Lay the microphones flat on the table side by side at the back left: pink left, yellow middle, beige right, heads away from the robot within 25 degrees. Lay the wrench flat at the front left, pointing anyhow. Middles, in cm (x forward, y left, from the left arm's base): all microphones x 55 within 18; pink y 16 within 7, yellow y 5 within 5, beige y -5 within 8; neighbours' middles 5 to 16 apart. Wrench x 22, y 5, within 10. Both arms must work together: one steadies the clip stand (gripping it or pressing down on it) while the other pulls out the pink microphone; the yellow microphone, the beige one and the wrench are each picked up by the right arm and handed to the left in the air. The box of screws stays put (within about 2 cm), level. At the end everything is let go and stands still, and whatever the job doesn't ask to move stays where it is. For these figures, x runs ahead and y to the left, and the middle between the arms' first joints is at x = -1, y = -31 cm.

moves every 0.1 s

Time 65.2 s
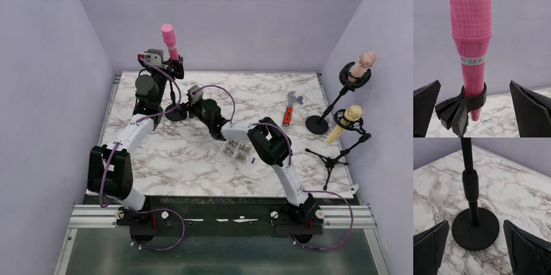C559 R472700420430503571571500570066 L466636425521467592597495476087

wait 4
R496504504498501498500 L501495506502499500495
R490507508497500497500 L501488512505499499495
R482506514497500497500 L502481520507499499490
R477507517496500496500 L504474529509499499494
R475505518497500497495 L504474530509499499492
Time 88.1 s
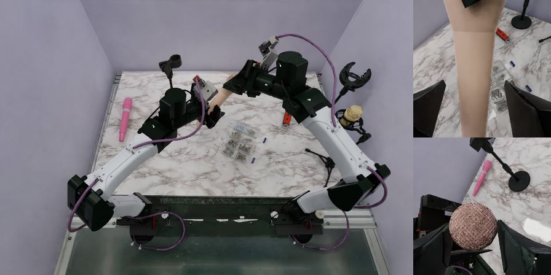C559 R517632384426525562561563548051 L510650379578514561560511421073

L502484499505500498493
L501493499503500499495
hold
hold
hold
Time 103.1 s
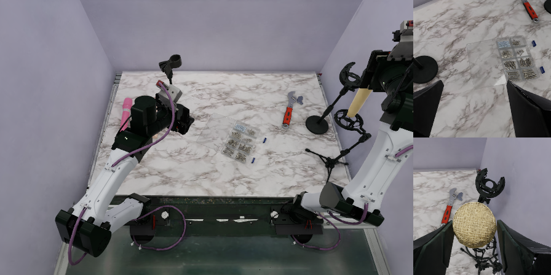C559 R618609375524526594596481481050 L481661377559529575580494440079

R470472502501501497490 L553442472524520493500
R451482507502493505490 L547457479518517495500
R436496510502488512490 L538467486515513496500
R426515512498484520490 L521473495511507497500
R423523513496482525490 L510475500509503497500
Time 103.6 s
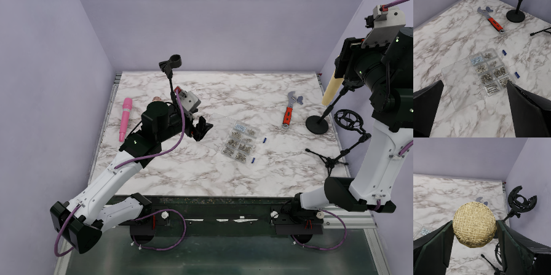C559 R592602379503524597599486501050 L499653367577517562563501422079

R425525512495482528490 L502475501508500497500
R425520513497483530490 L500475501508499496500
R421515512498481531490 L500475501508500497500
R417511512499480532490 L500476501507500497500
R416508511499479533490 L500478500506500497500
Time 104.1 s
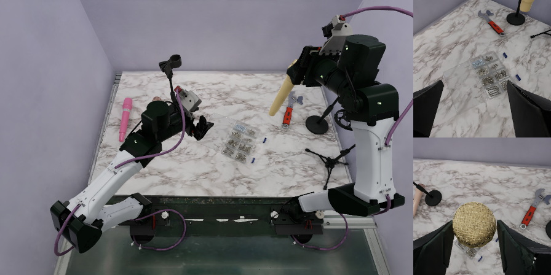C559 R566614382475532591597514522050 L500652368577515562562503422079

R415507510498479534490 L500482500505500497500
R415508508497479533490 L499490500503499498500
R415508505496479532490 L499497499
R422510503496481529490
R428513503495482526490
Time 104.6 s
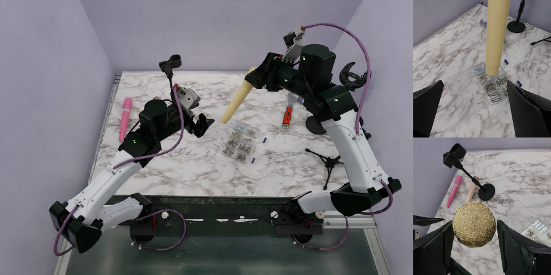C559 R533625385441526577577549542050 L500647368577510563563505422079

R442517504494486520490
R453519505494489515490
R470511503497493511490 L500503500
R483502501499495508490 L500503500
R492497500501497506490 L500503500
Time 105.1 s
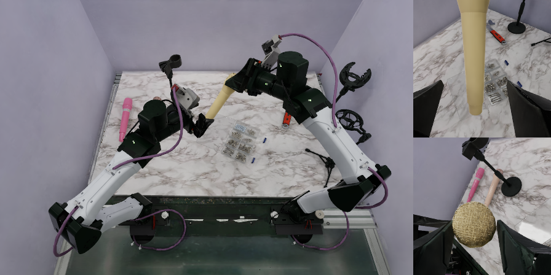C559 R519631386431524568566561545050 L499646368577509563563505423079

R495496500501498505490 L500503500
R496498500501498504490 L500503500
R496500500501498503490 L500503500
R497501500 L500503500
L500503500
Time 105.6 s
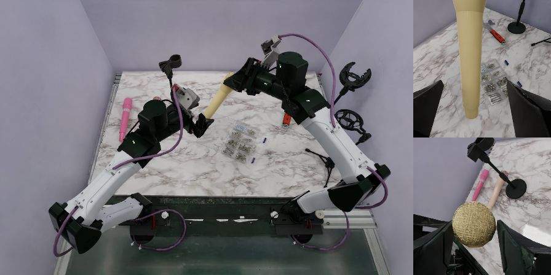C559 R518631386429521567563562546050 L499646368577509563563505423079

L500503500
R501498500 L500503500
R502499500 L500503500
R502499500 L500503500
R502500499 L500503500
L500503500
L500503500
R502499499 L500503500
R502499499 L500503500
L500502500
L500502500
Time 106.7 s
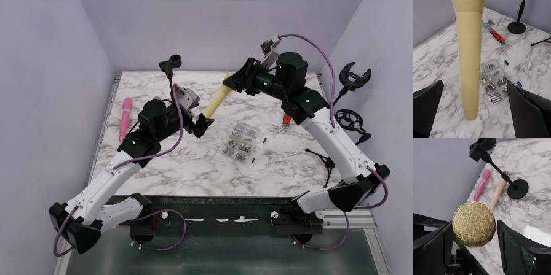C559 R518631386428520567562563547050 L499646368577509563563505423079

L500502500
L500502500
L500502500
R500502501 L500502500
R500502501 L500502500
L500502500
hold
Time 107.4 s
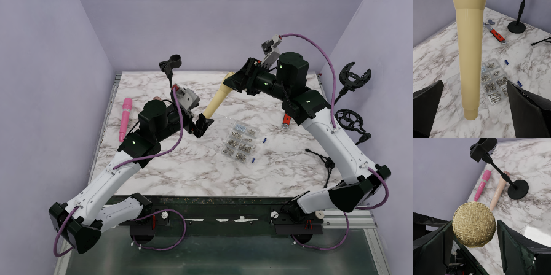C559 R518630386428520567562563547050 L499647368577509563563505423079

hold
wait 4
L507499508500500501500
L514498516501499501500
L523497525500499502500
L530490530501499502500
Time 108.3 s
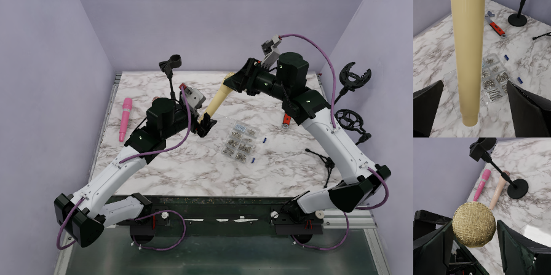C559 R518631385428520567562563547050 L502652370577515562563504422079

L528480528504500500500
L522473522506500498500
L512472513507500497494
L507473508507499496494
L504474505507499496495
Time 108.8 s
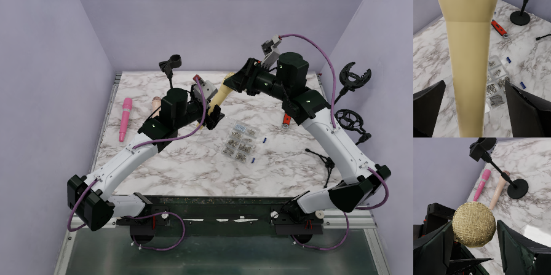C559 R518631385428520567562563547050 L510653377576520562562504422074

L504475504507499496500
L503475504507500496500
L503475504507500496500
L503477504506500496493
L502485503504500497493
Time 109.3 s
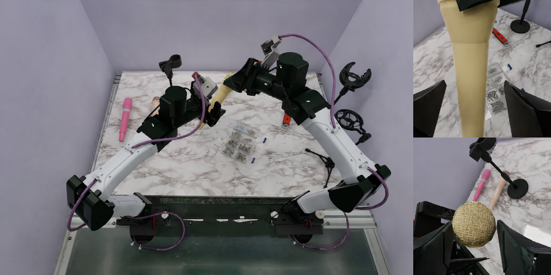C559 R518631386428520567562563547050 L510647378577514563563506422070

L501495502502500499495
L501502501
L500505501
L500505500
L500503499499500501494
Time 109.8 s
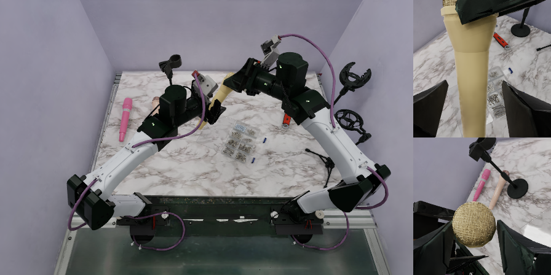C559 R518631386428521567562563547050 L511646379577513563563507422068

L499503499499500501494
L499503499499500501495
L499503499
L500503499
L499503499
L499503499499500500493
L499503499499500500493
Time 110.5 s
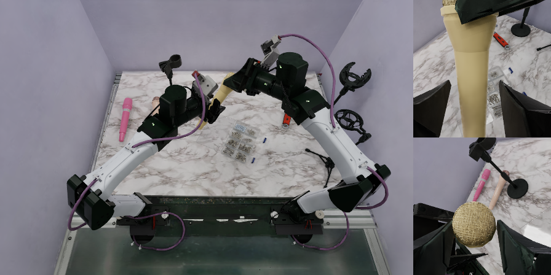C559 R518631386428521567562563547050 L511646379577513563563507422058

L500502499499500500495
L500502499
L500502499
hold
L500501500500500500493
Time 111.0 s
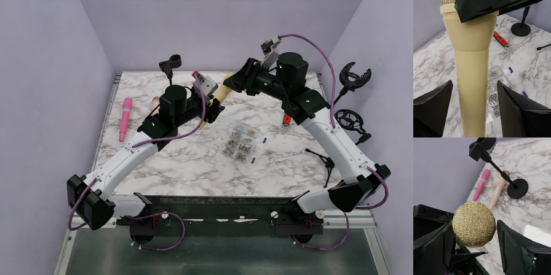C559 R518631386428521567562563547050 L511646379577513563563507422055

L500501500500500500493
L500501500500500500495
hold
hold
hold
L500501500500500500480
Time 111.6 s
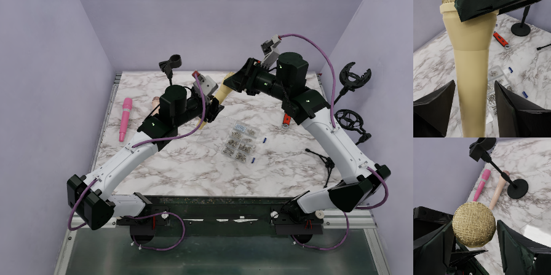C559 R518631386428520567562563547050 L511646379577513563563507422049

L500501500500500500480
L500501500500500500485
L500501499500500500495
L500501499500500500495
L500501500500500500495
L500501500500500500466
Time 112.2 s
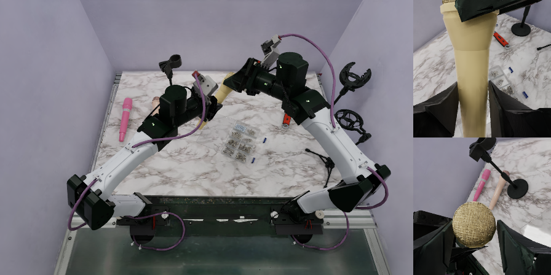C559 R518631386428520567562563547050 L511646379576513563563507423034

hold
hold
hold
hold
hold
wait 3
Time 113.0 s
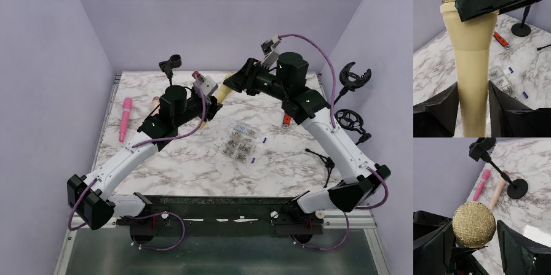C559 R518631386429521567562563547050 L511647379576513563563507423034

R499502498498500500530
R499504496497499499530
R510504484496498498528
R522506473495497497500 L500497500
R541509464494499495500 L499497499500500500490
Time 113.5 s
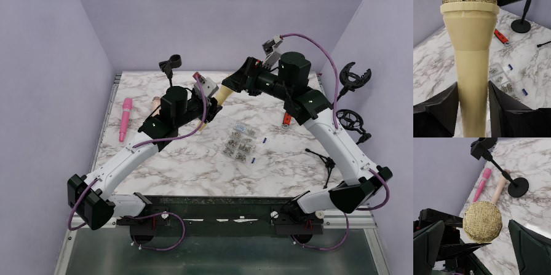C559 R520629383428521566562563547079 L511649379576515563563506422034

R556509458495501494500 L499500498498500500490
R564525478492506489500 L486509501494497502490
R562544499488509485500 L473517504491494503490
R554567524482511482500 L454526508488489505490
R548581537477511480500 L439532511485485506490
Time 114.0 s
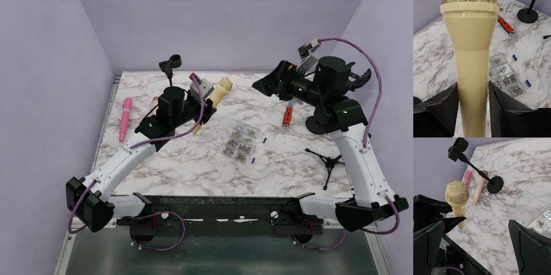C559 R542628379438525575571559539079 L506653379573522565566504425034

R544584540476510480493 L431537511484483506490
R544580538477510481493 L431539510482483506490
R545571536480510482491 L431543508482483505490
R547563536482510483495 L433544507481483505490
R549559536484510483493 L433544507482483505490
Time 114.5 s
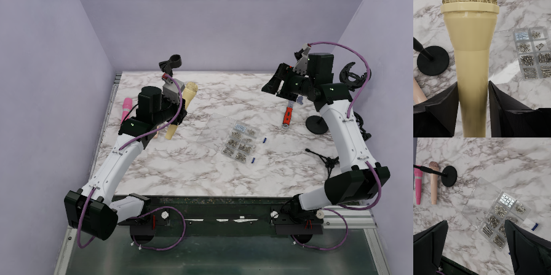C559 R560656399459556572586550510068 L475669386548544576585497447034

R550559536484510483495 L433542507482483505490
R550562534483510483495 L433541511483483505490
R550561533483510483500 L433544515482483505490
R551562532483510484500 L436547524482483505490
R551562530483510484500 L439544531482484504490
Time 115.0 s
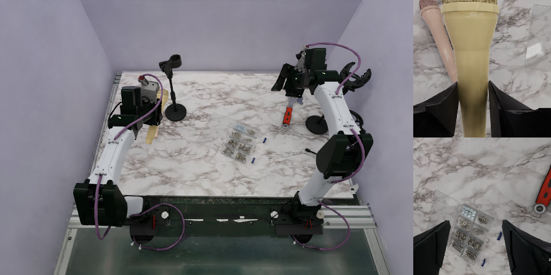C559 R577676417479573566593535490063 L449686391525563573596494473034

R552562527483511484500 L442538541485484504490
R552562526484511484500 L443529549488484505490
R552562524484510484500 L444524556492485505490
R552563523484510485500 L445525557494485505490
R549560519485509486500 L450530554496487504490
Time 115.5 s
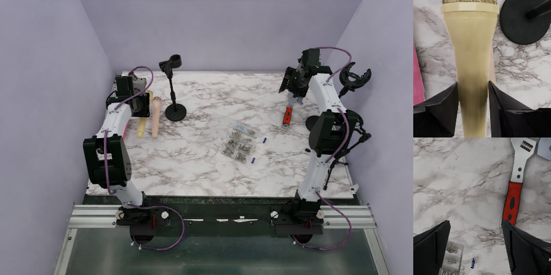C559 R595697432500583556595518474063 L430703408509578563600495492034

R546558515486508487500 L454535550498488504490
R537549508488506490500 L465534539500492503490
R530539505490505492500 L473530531502494502490
R520526497492503494500 L482524521504496502490
R513515493493502495500 L487519516505497501490
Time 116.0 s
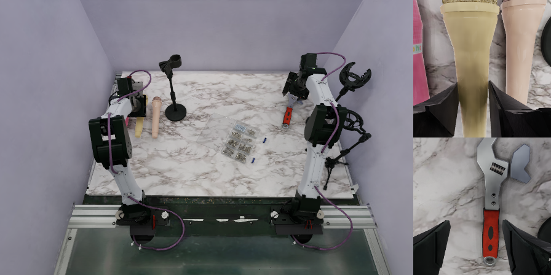C559 R605712440510586550594509466063 L422719417502582557600498499034

R507509488493501497500 L490519510505498501490
R505507489494500497500 L491525504502498500490
R505509488493500498500 L492526501499498500490
R504512486493500498500 L492524500
R504511487493500498500 L492516501
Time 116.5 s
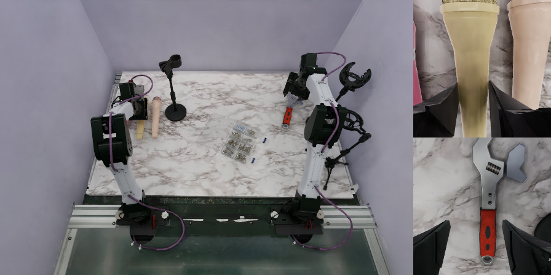C559 R607712439512586549594506465063 L421726418501581559600499500034

R503509490495500499500 L492510502
R502508492496500499500 L492506503
R501507495 L492505503
R501506497 L492506502
R500505498 L493506501
